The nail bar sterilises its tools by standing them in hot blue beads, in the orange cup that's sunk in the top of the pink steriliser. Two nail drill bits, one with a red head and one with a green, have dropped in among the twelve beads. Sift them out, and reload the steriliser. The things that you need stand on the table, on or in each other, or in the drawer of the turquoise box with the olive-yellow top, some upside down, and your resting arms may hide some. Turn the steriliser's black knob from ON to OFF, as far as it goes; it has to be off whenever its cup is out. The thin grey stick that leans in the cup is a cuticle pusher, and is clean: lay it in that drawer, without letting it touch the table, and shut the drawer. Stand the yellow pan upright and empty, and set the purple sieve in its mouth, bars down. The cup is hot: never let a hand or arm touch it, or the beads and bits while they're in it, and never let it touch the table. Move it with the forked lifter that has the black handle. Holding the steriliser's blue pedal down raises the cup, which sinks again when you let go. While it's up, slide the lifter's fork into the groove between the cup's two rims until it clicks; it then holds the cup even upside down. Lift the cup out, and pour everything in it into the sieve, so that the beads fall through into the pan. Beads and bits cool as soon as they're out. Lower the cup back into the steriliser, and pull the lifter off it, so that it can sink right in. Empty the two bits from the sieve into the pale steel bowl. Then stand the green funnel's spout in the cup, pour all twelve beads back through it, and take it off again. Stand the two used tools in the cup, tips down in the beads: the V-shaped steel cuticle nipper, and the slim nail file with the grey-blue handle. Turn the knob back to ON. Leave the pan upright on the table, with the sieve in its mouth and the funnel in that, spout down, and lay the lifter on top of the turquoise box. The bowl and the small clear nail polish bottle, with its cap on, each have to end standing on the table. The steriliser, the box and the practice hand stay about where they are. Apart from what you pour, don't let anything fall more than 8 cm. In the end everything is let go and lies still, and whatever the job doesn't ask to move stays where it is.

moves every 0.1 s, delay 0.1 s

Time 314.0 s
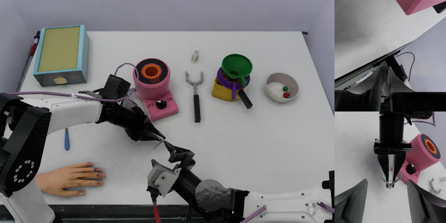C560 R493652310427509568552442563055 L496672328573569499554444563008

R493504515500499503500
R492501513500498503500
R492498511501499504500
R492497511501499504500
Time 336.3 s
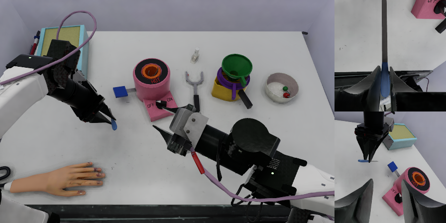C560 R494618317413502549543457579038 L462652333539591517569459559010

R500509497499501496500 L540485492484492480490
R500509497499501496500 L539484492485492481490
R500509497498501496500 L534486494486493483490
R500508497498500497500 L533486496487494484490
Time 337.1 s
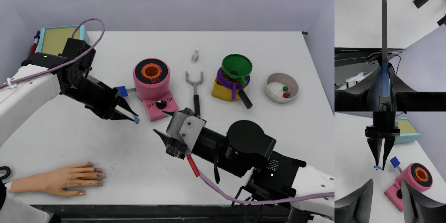C560 R494621316413507549541456580038 L478645331559581508551456574010

R500498500 L517493499492497490490
R500498500 L516494499493498491490
R500498500 L515495498493498491490
R500498500 L516495498493498491490
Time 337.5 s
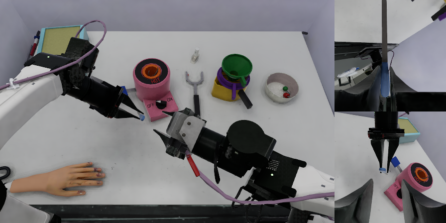C560 R494621316413507549541456580038 L481643331563577507546455577010

L517495497493499491490
L516496496493499492490
L513498496493500493490
L510500496494500494490
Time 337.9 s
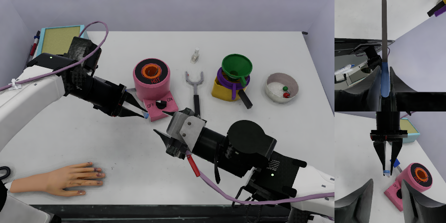C560 R494621316413507549541456580038 L484641331566575507543455578010

L507501497494500495490
L506502497495500495490
L506502496495500496490
L506502496495500496490
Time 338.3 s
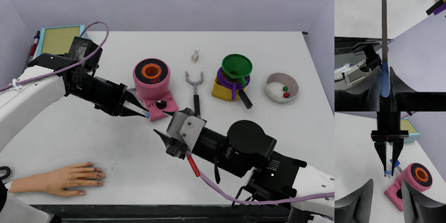C560 R494621316413507549541456580038 L485641332567574507542455579010

L505503496495500497491
L504504496495501498491
L502505496496501499491
L500504497
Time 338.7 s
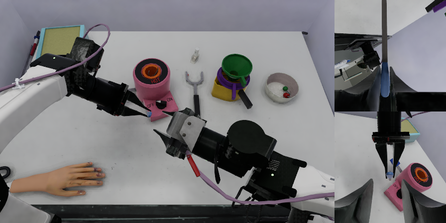C560 R494621316413507549541456580038 L486640331569572505541456580010

L499502497
hold
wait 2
R494507507
R490514514500500501500
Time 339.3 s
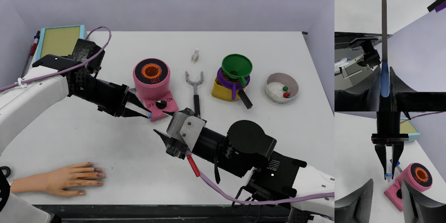C560 R494621316413507549541456580038 L487641331570572503541457581010

R489515514
R489519515
R490513513
R490510512501498503500
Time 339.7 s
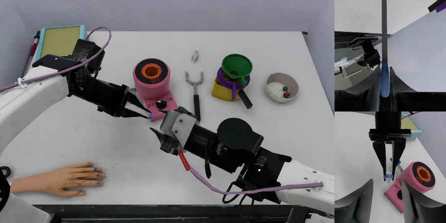C560 R492626320413508549542456580038 L486641330570572502541458581010

R491511512
R493509509
R493506507
R494506506
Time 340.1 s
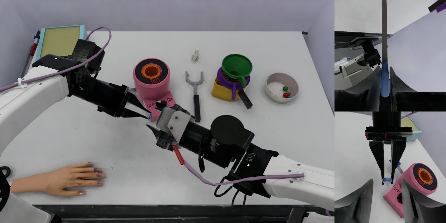C560 R489629323413506549542456580038 L486641330569572502541458581010

R494508507
R494509508
R495508507
R496504504
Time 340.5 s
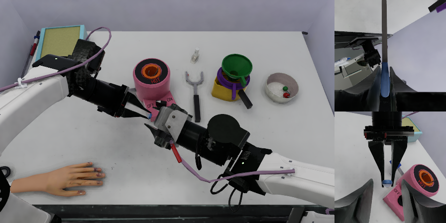C560 R488631324413506549542456580038 L486641330569572502541458581010

R497501503
R498500502
R498501502
R498502502
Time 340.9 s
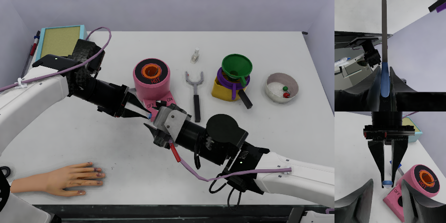C560 R488631325413505548542456580038 L486641330569572502541458581010

R498502502
R499501502
hold
R499498501
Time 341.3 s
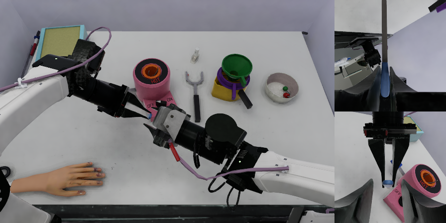C560 R487632325412506548541457580038 L486641330569572502541458581010

R499497500
R499498500
R499498500
R499498500
R499498500
R499498500
R499498500
R499498500
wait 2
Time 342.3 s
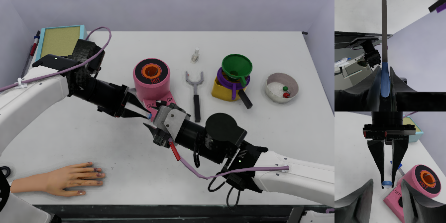C560 R487632325412506548541457580038 L486642330569572502541458581010

hold
hold
R500500500500501500461
R500500500500501500461
R500500500500501500476
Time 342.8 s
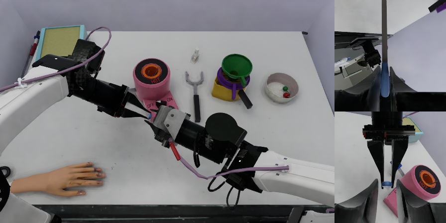C560 R487632325412505548541457580019 L486642330569572502541458581010

R501500501500501500487
R501500501500501500487
R501500501500501500487
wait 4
L500499500501500500521
L500500500501500500521
L500500500501500500519
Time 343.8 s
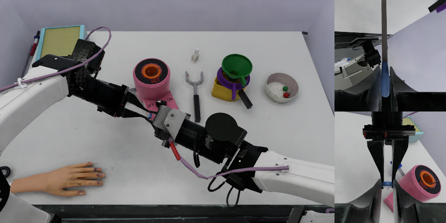C560 R487632326413505548542457580014 L486641330569572503541457581020

hold
R499500498 L500502501
R498500498 L500503501
R499500498 L500503501
R499500498 L495499501
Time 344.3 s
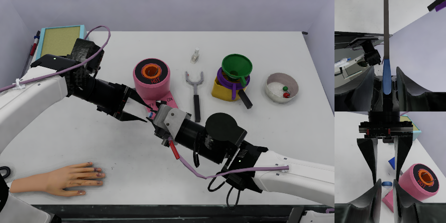C560 R488632326413505550543457579014 L486641330569572503541457580030

R499500498 L490496502
R499500498 L477487503
R499500498 L465478506
L465474507
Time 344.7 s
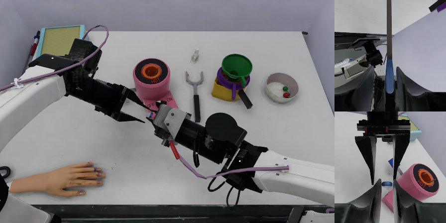C560 R488632326413505550543457579014 L483640331569573504542457580030

L471475504
L486486496496503498500
L495492493495503498500
L500496496495502497500
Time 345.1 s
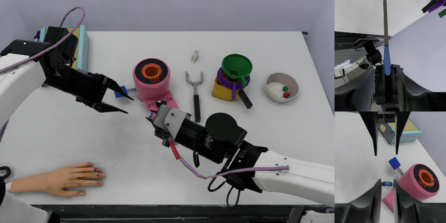C560 R488632326413505549543457580014 L474634333568573507541455579030

L501496498495501497500
L501496501496500497500
L501496501496500497500
L501496502497500497500
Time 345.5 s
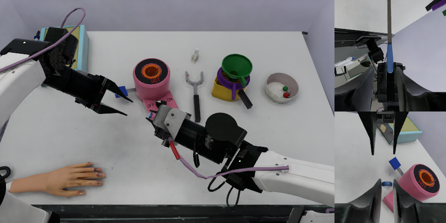C560 R488632326413505549542457580014 L474634332568573504542457579030

L500497501
L500497501
hold
hold
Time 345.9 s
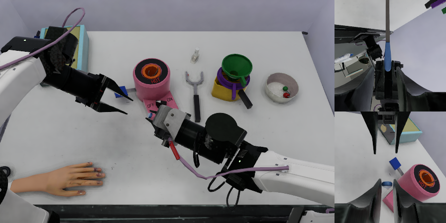C560 R488632326413505549542457580014 L474633332570572502541457580030

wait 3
L496504500499498505500
L492507500497496510500
R501503505497500498490 L486509501496493516500
R501504509493501496490 L482510503495491522500
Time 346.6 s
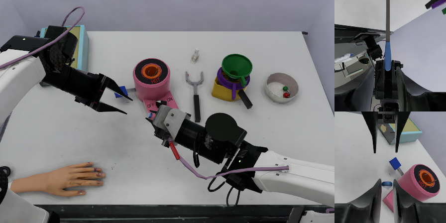C560 R488632326413505549542457580014 L474633332568573502542459581030

R501498522489503496490 L480510504494490525500
R503493534485505496490 L480511504494490527500
R505497535486506496490 L482512502495491523500
R506503537483507494490 L484512500495492522500
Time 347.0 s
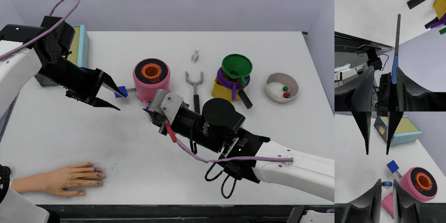C560 R486625331414507550544462581014 L469633335553585505542468585030

R505509535481506493490 L484511499496493522500
R504507538481506493490 L484509502497493522500
R507503541481507494490 L483509502498493523500
R507503540480507494490 L482510502498492523500
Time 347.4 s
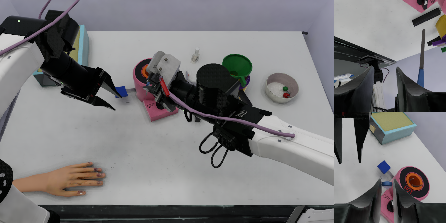C560 R486620343417515554548470582014 L465635336538592506542477588030

R506505538479507494490 L482509502499492523500
R506504538480507494490 L483508502500493521505
R506504537481507495490 L485507503501494520505
R506503538482506495490 L485506503501494520500
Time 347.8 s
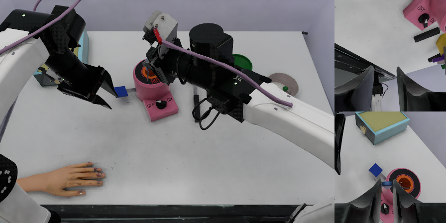C560 R486613356421523557553480582014 L462636337523597507541483590033

R507508529485505496490 L488505503501495516500
R508513531485505495490 L487505503502495517500
R508517534483506495490 L484505503502495519500
R506515541483506496490 L483505504503494521500
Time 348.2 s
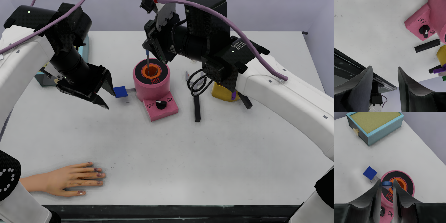C560 R486609364424528558557487581014 L460636338513599508541487590034

R508518540483507496490 L478505506505493525500
R510522534484506496490 L473506508507492529500
R509523520486504496490 L470505510509491531500
R508521509490502496490 L470503511511491532500
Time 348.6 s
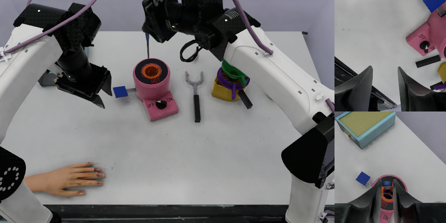C560 R486608378428535559562495578014 L457637339493599512539492592035

R508520502492501497490 L470502512513492532500
R507515501494501498490 L470500512515492532500
R506512503496501498490 L471500511515493531505
R506511504496501498490 L472502510515493529505
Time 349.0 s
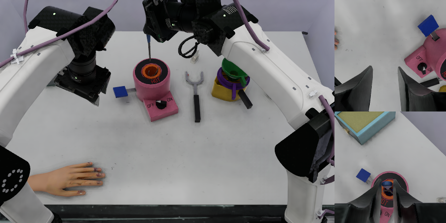C560 R486610379429540558562498578014 L452638342470593520537492592035

R505510504497501499490 L475502508513494524500
R504508505 L476500508514495522500
R502505503 L478498508514496521500
R500504501 L480497506514497520500
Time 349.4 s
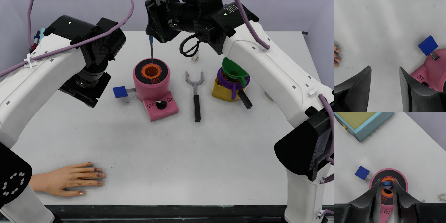C560 R488612380430542558563499578014 L447640343453585525535493593039

R498503500 L483495505514498518500
R499502499 L484494504513498516500
L486491503512499513500
L487489503510499510500
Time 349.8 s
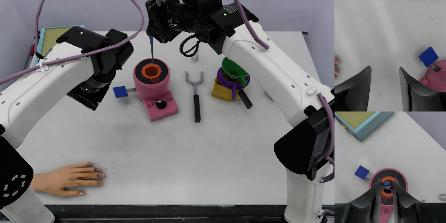C560 R488613380430542557563500578014 L445643344444578528536492593039

L489488502509499508500
L490488501509499507500
L491489501508499507500
L491489500508499507500
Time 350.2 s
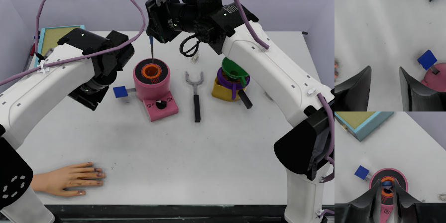C560 R488613380430542557563500578014 L444643344442576530536490593039

L492489501507499507500
L493492502505500506500
R499497500 L494496502503500504500
R499497500 L496499501
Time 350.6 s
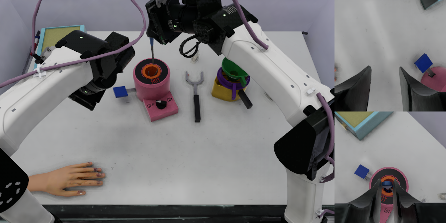C560 R488614380430543557563500578014 L443640344439571534536486592039

R499497500
R499497500
R500497501
R500497501
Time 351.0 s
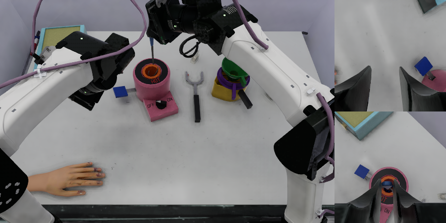C560 R488614380430543557563500578014 L442640344437570535536486592039

R500497501
R499497500
R500497500
R500497501
R500497501
R500497500
R499497500
R500497500
R500498500
R500498501
hold
R500502499
R499506499
R499513499
R500521498
R501523498
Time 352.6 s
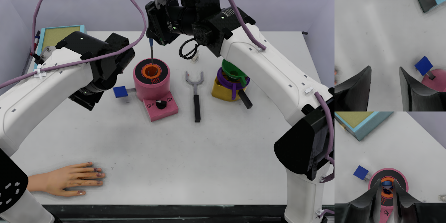C560 R487617380430543557563500577014 L442640344437570535536486592039

R501518497
R501512497503500501490
R500508497504500502490
R500511498504500502490
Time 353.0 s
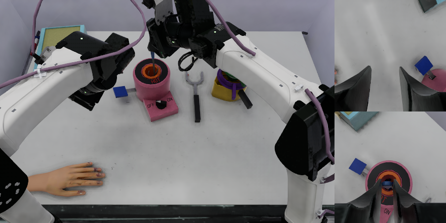C560 R488628380431546556563501577014 L442640344438570535536486592039

R500515498504500502490
R500510498504500502490
R499509498504500502490
R499505499504500502490
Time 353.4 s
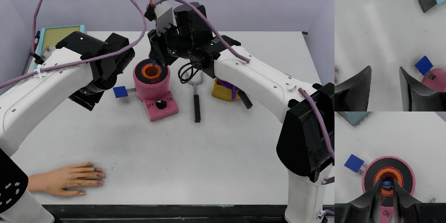C560 R488636380431546556563501577014 L442640344438570535536486592039

R499506498504500502490
R500505498503500501490
R500504497
R500502498
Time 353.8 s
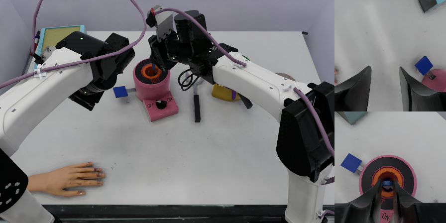C560 R488640380430544557563501577014 L442640344438570535536486592039

R500505497
R500506497
R500505496
R500506497
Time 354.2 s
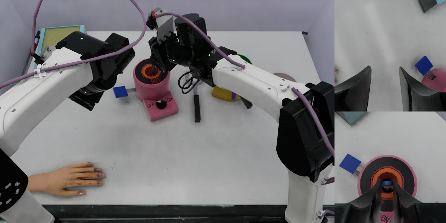C560 R488641381430543557563500577014 L442640344438570535536486592039

R500508497
R500508496
R501507496
R501508495
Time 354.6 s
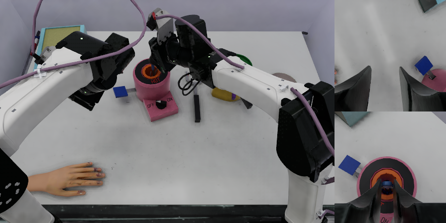C560 R487641381429541558563499577014 L442640344438570535536486592039

R501508495
R501508495
R501508495
R501508495
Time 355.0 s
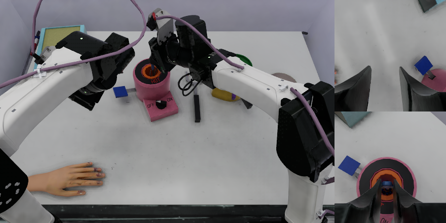C560 R487641381429540558563499577014 L442640344438570535536486592039

R501507494
R501507494498500498490
R501507494497500498490
R501507495497500498490
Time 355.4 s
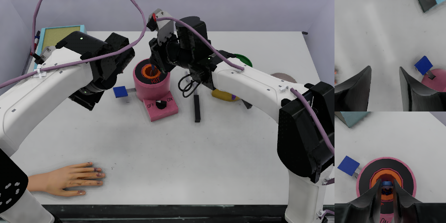C560 R488641381430540559564499577014 L442640344438570535536486592039

R501507497497499498490
R501507497497499499490
R501507497
R501507497
R501507497
R501507497
R501506498
R501506498
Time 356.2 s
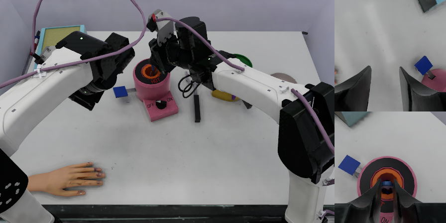C560 R488642380430540559564499577014 L442640344438570535536486592039

R500506498
R500504500
R499501502
R498499503
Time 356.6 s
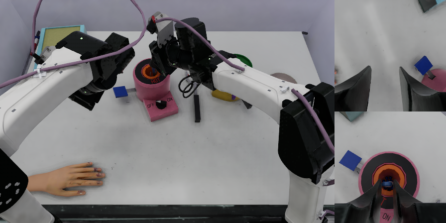C560 R488643379430544557563500578014 L442640344438570535536486592039

R498498504
R499497505
R499497505
R499497505
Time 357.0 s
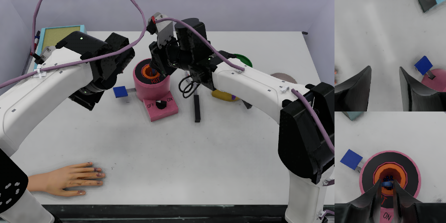C560 R488644378430544556563500578014 L442640344438570535536486592039

R499497505502501501520
R499497505502501501520
R499497504502501501518
R500492504503501501500
R500487504504501501500
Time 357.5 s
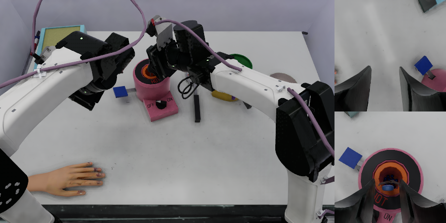C560 R488646379430545555563502578032 L442640344438570535536486592039

R500487503504501501500
R500487503504501501500
R500488503504501501500
R501489503503501501500
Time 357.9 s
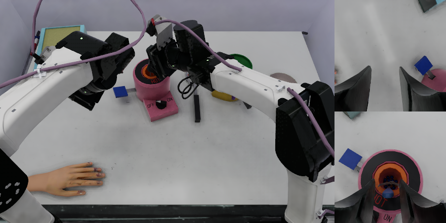C560 R488646379430544556563502578032 L442640344438570535536486592039

R501490502
R501492501
R504489498
R507486495
